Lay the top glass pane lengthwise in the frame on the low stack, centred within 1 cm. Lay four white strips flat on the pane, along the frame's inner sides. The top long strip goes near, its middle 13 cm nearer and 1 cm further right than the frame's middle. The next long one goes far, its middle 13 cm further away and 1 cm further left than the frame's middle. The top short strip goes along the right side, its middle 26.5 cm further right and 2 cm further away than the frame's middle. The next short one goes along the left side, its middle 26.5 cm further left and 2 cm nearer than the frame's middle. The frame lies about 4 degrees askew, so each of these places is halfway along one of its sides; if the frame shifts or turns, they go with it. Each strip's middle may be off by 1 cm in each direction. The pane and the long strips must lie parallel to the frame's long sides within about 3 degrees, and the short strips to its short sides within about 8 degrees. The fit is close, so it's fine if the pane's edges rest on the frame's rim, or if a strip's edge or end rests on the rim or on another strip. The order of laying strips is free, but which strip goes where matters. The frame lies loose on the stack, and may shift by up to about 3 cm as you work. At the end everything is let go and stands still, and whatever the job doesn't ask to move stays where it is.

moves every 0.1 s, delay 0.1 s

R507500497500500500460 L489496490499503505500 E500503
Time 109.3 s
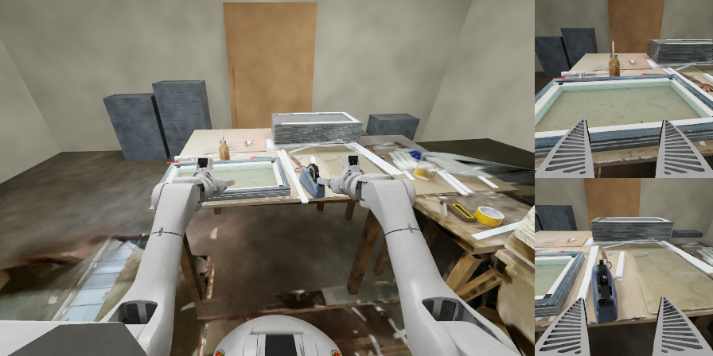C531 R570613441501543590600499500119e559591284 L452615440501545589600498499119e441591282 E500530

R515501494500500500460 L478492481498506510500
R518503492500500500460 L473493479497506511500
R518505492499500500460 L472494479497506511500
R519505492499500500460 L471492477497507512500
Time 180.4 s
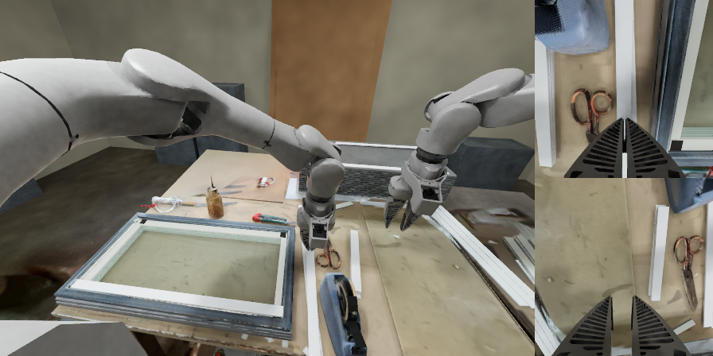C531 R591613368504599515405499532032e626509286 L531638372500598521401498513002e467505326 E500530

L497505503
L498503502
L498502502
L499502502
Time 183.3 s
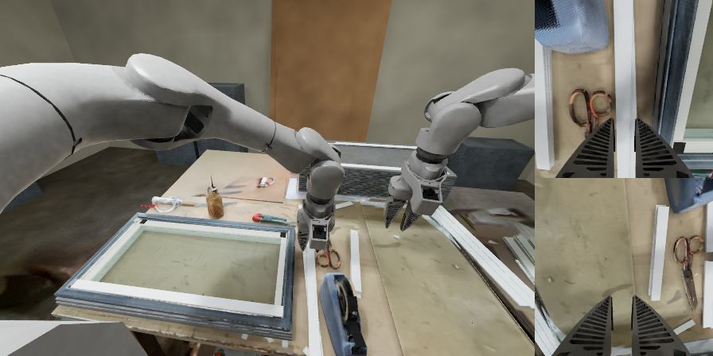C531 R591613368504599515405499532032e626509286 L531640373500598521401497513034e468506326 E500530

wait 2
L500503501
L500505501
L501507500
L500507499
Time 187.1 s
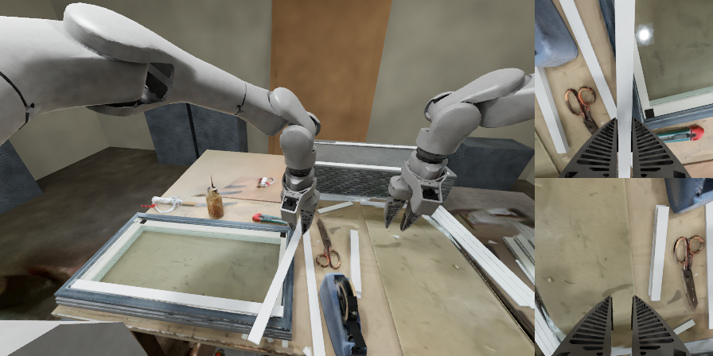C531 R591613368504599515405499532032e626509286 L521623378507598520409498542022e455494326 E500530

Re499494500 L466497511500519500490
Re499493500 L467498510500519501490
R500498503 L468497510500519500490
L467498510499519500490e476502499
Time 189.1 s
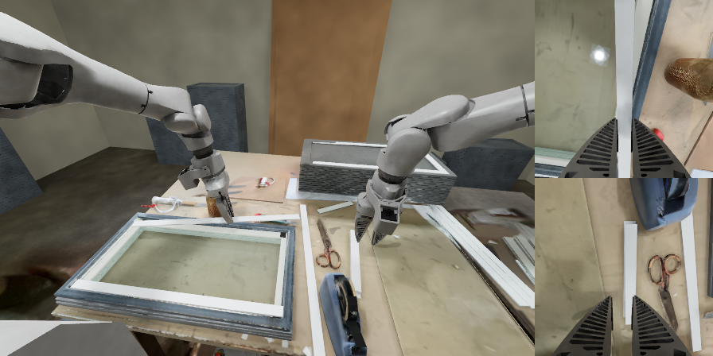C531 R569624364504599515405499532032e621508295 L466625394521598503497497600022e427493323 E500530

R495512497 L486506501500507500490e505503503
R496511497 L490507500499505500490e508503503
R496512498 L495504503500505500490
R496511498 L494507501500504500490
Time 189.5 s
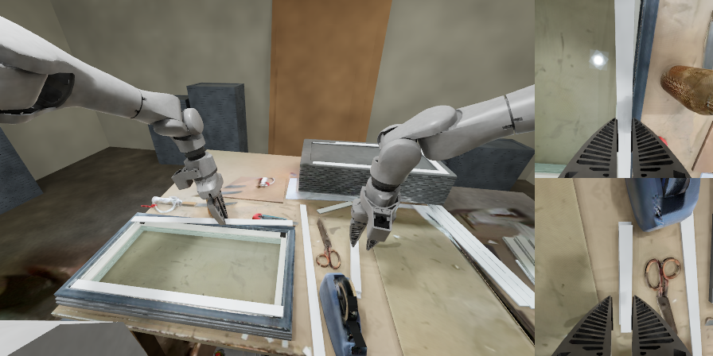C531 R567628364504599515405499532032e619508298 L461627395522598501506497600022e428496324 E500530

R497509498 L493509499500504500490
R497507499 L494508498500503500490
R497507499 L493507498499503501490e508502503
R497507499 L493507499499503501490e511502504
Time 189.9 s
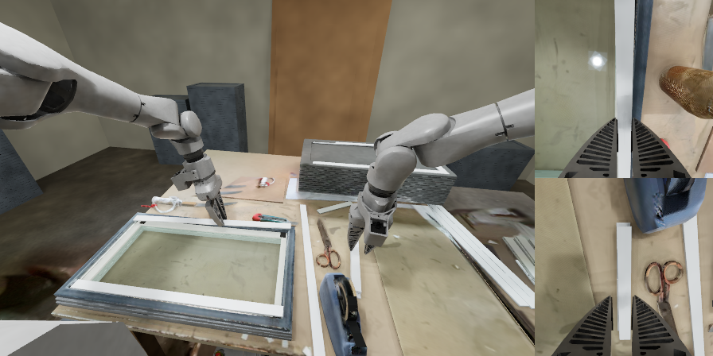C531 R566632363504599515405499532032e619509299 L459629395522598500510497599022e428498324 E500530

R497506499 L498503502500503500490
R497504500 L499502501
R498502500 L498503498
L498503498
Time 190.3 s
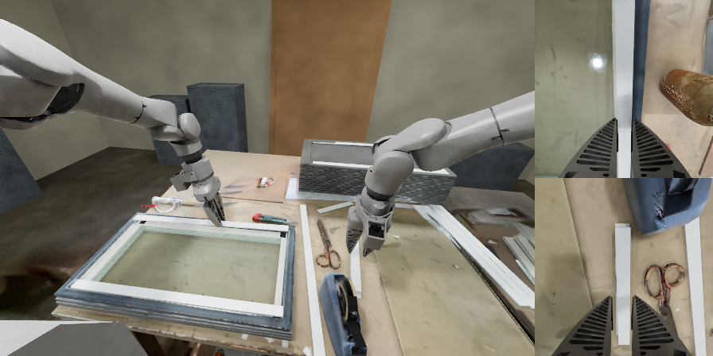C531 R565634363504599514405499532032e618510300 L458630396522598500512497599022e430498325 E500530

L498502498
L499502498
L499502498
L499502498
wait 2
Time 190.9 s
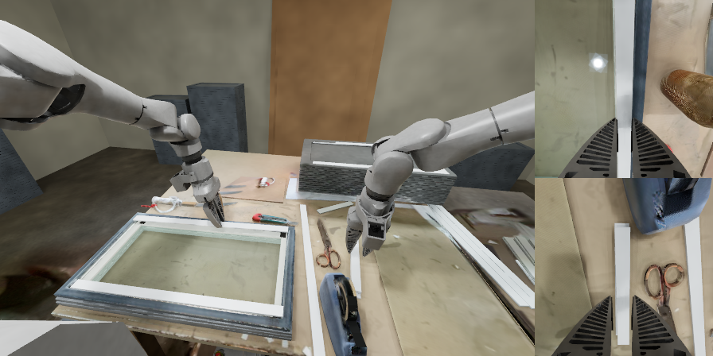C531 R565634363504599515405499532032e618510300 L458631395522598499513498599022e430499325 E500530

hold
L499500499500501501490
L499500499500502501490
hold
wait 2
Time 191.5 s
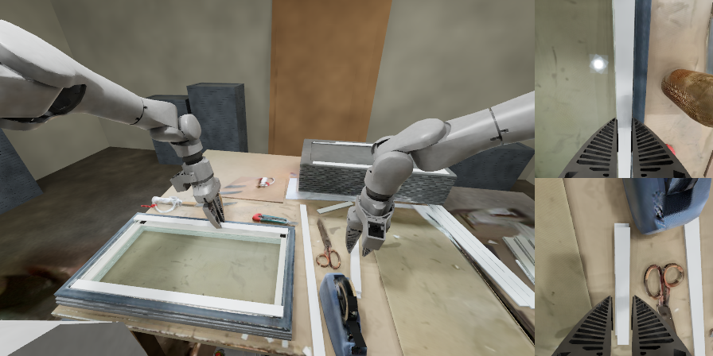C531 R565634363504599515405499532032e618510300 L458631395521598499514498599022e431499325 E500530

hold
R500510500 L500500501501500500514
R500519501 L500500501501500500512
R501515500 L499488499500500500511
R502506498 L499478499
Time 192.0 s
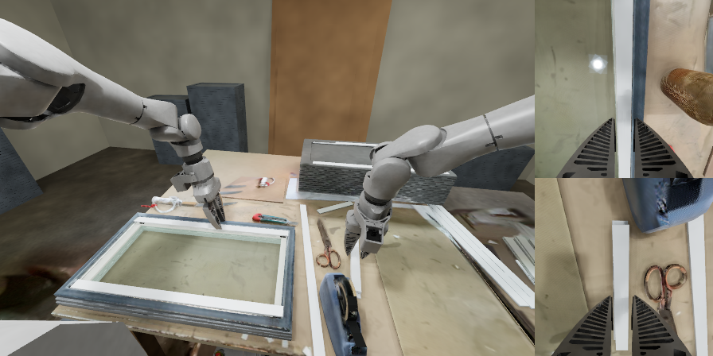C531 R564638364503599515405498532032e618512301 L458630395521598499515498599031e431498325 E500530

R502501499 L500480500e504483496
L500484499e506485496
L504483500
L504484499
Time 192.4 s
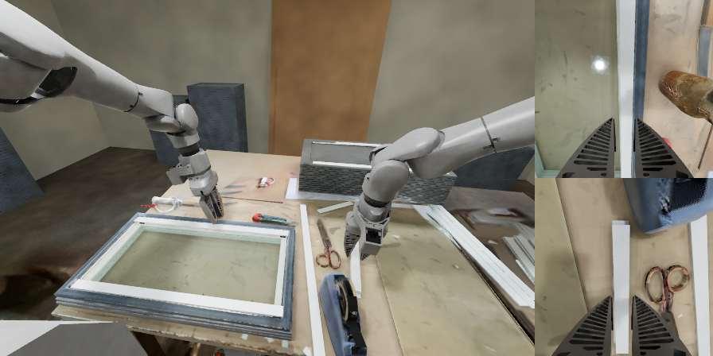C531 R565638363503599515405499531032e617512301 L457623394520598499514498599032e431493324 E500530

L502488497
L501491498
L501492498e506492498
L501493498e507492498
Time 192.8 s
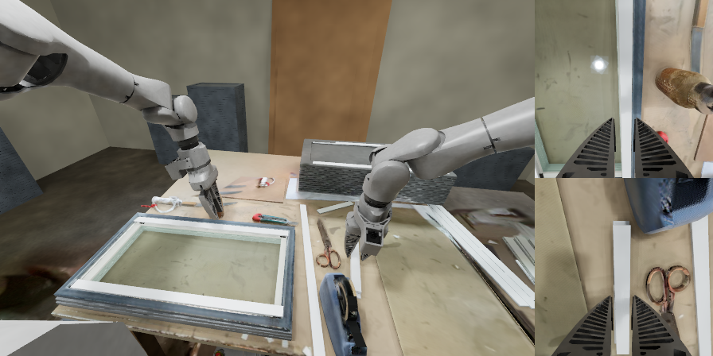C531 R565639363504599515405499532032e617512301 L457619394521598499514498599032e431489322 E500530

L504491500
L504493500
L503495499
L502497498
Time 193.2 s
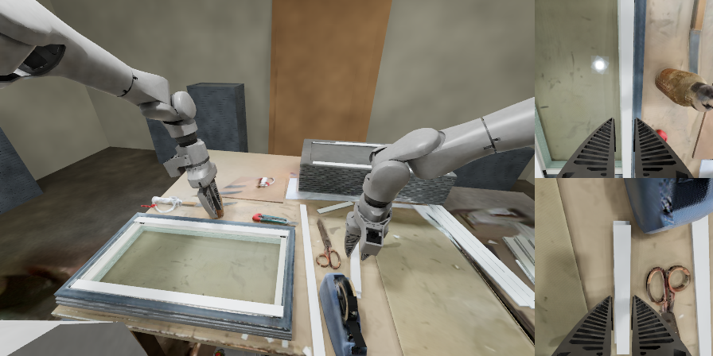C531 R565638363504599515405499532032e617512301 L457616394520598499515497599032e432487322 E500530

L502499498
hold
hold
hold
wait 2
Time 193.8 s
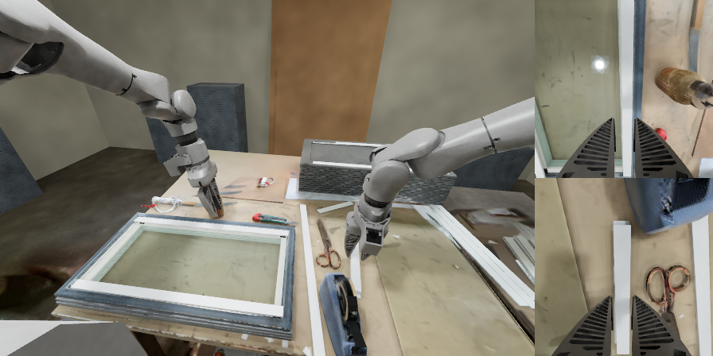C531 R565638363504599515405499532032e617512301 L457616393521598499515498599032e432486321 E500530

hold
hold
R500500500500500500468
R500500500500500500468
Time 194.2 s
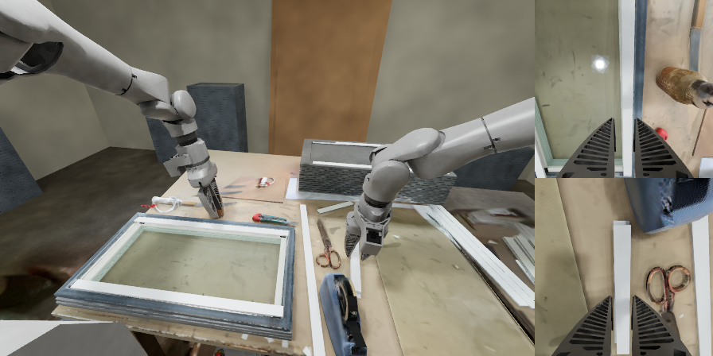C531 R565638363504599515405499532027e617512301 L457616393521598499515498599032e432486321 E500530

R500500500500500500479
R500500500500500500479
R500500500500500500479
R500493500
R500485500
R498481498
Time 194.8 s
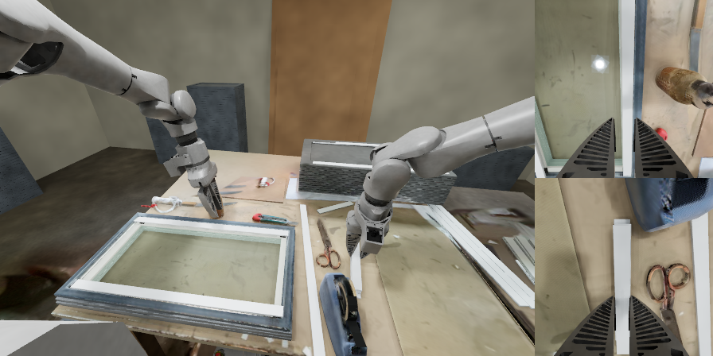C531 R565637364504599515405499532022e618512300 L457616393521598499515498599032e432486321 E500530

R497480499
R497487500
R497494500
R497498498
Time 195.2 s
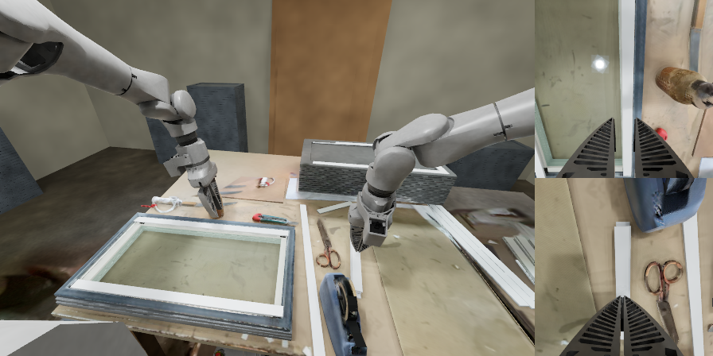C531 R566631364504599515405499532000e618509299 L457616393521598499515498599032e432486321 E500530

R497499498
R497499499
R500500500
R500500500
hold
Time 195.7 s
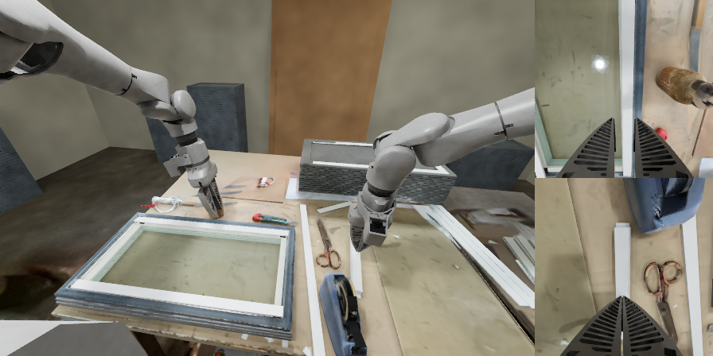C531 R566631363504599515405499532000e619509299 L457616393521598499515498599032e432486321 E500530

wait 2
R499506500500500500514
R499510500500500500507
R500512500500501500505
R501510501
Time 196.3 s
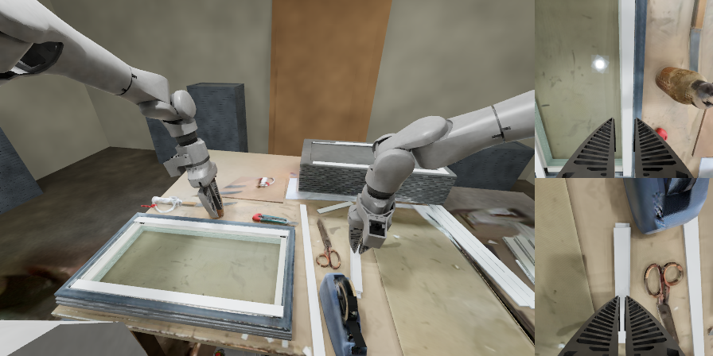C531 R565633363504599515405499532006e618510299 L457616393521598499515498599032e432486321 E500530

R501509501
R501508501
R501508500
R501506500
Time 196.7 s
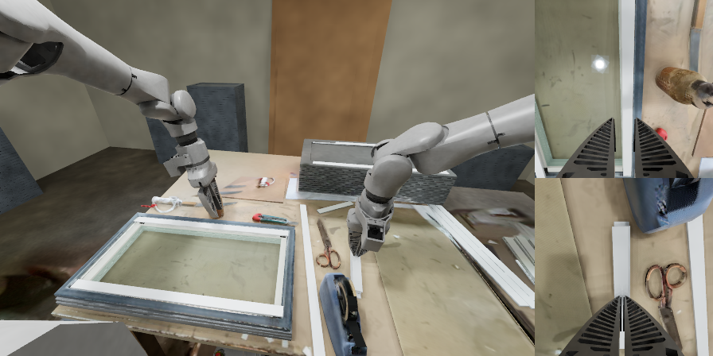C531 R565636363503599515405499532003e618511300 L457616393521598499515498599032e432486321 E500530

R502505500
R502505500
R502505500
R501503500
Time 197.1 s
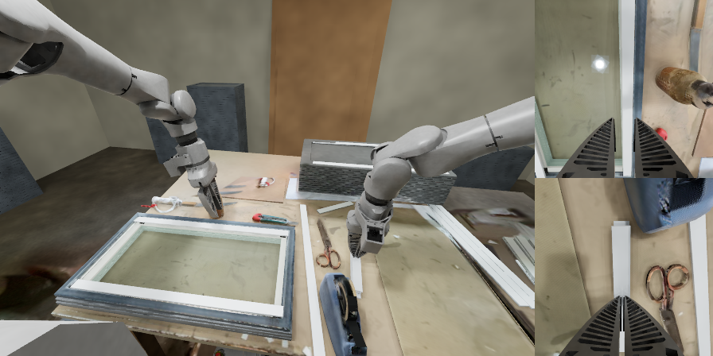C531 R565637363503599515405499532003e618512300 L457616393521598499515498599032e432486321 E500530

R501503500
R501502500
R502502500
R502502500
R501502500
R501502500
R502502500
R502499500
R501496500
R501497500
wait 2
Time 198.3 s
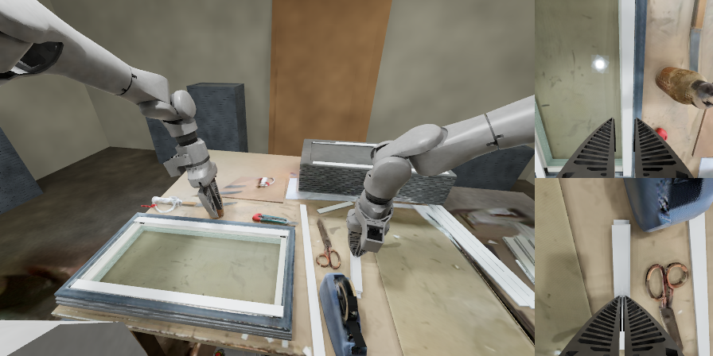C531 R565637364504599515405499532003e618512300 L457616393521598499515498599032e432486321 E500530

hold
hold
R501500499500500500533
R501500499500500500533
R501500499500500500519
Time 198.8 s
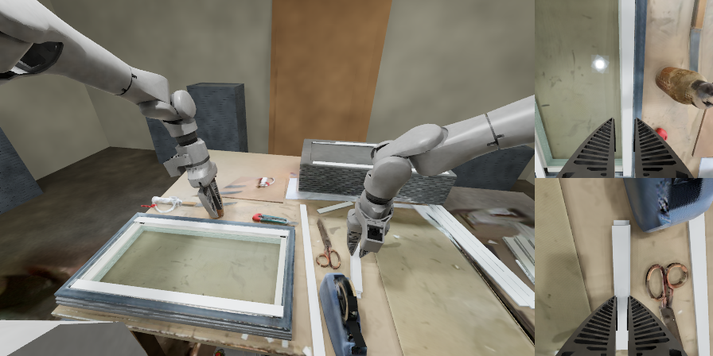C531 R565637364504599515405499532025e618512300 L457616393521598499515498599032e432486321 E500530

hold
hold
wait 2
R501502499
R502504498
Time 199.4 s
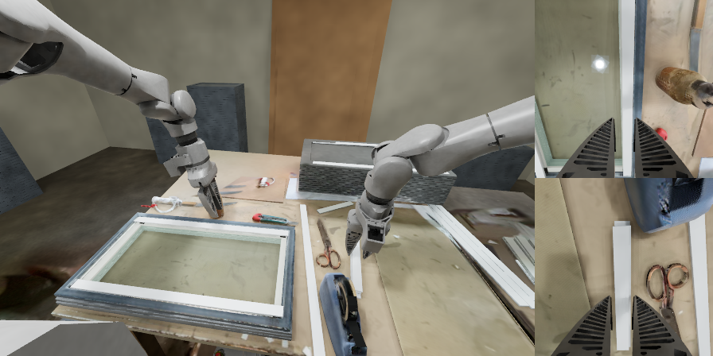C531 R566637363504599515405499532034e618512300 L457616393521598499515498599032e432486321 E500530

R501505499
R499506500
R500504500
R500502501
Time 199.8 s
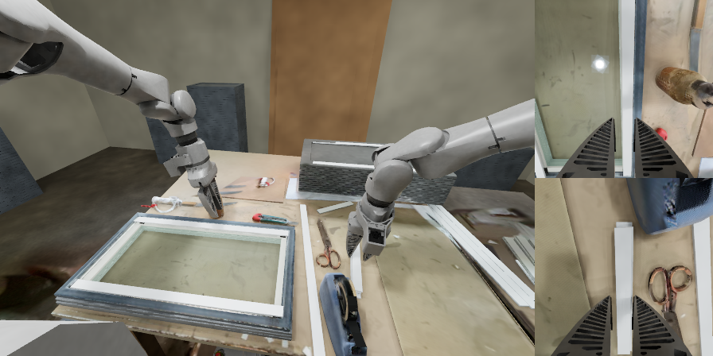C531 R566638363504599515405499532034e618512300 L457616393521598499515498599032e432486321 E500530

hold
hold
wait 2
R500501501500500500466
R500501501500499500466
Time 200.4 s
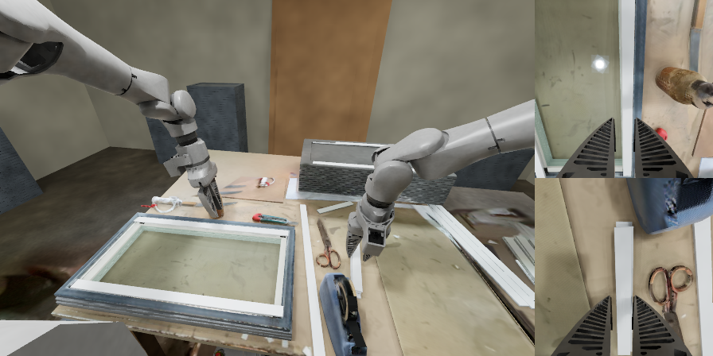C531 R566638363504599515405499532028e618512300 L457616393521598499515498599032e432486321 E500530

R500500500500499500479
R499500499500500500479
R500500499500500500479
R500494500
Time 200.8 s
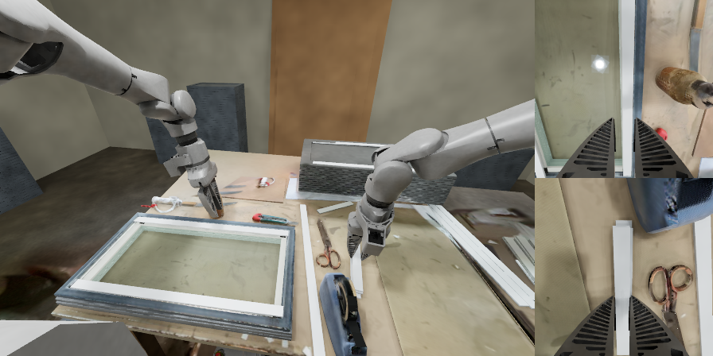C531 R566638363504599515405499532022e618512300 L457616393521598499515498599032e432486321 E500530

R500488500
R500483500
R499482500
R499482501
